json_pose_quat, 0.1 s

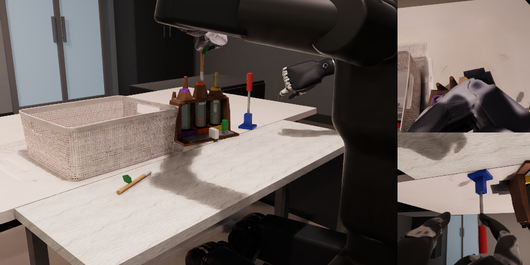R 419 -281 123, 74 -20 -65, 26 97 0, 35, tips 7 91 171, 8 148 180, -12 101 122, -23 102 122, -37 101 124. L 599 -94 269, 71 -13 -69, -17 -99 1, 8, tips 29 116 161, 30 150 165, 30 111 106, 50 114 101, 65 118 97. Camera -250 746 357, 69 -67 -28, -70 -72 0
{"right": {"position": [0.419, -0.281, 0.123], "rotation": [0.416, 0.118, 0.900, -0.055], "gripper": 0.035, "thumb": [0.007, 0.091, 0.171], "index": [0.008, 0.148, 0.180], "middle": [-0.012, 0.101, 0.122], "ring": [-0.023, 0.102, 0.122], "little": [-0.037, 0.101, 0.124]}, "left": {"position": [0.599, -0.094, 0.269], "rotation": [0.037, 0.916, -0.075, 0.393], "gripper": 0.008, "thumb": [0.029, 0.116, 0.161], "index": [0.030, 0.150, 0.165], "middle": [0.030, 0.111, 0.106], "ring": [0.050, 0.114, 0.101], "little": [0.065, 0.118, 0.097]}}

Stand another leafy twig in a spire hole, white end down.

{"right": {"gripper": 0.040, "thumb": [0.007, 0.092, 0.171]}, "left": {"position": [0.600, -0.091, 0.259], "rotation": [0.031, 0.917, -0.073, 0.390], "gripper": 0.000}}
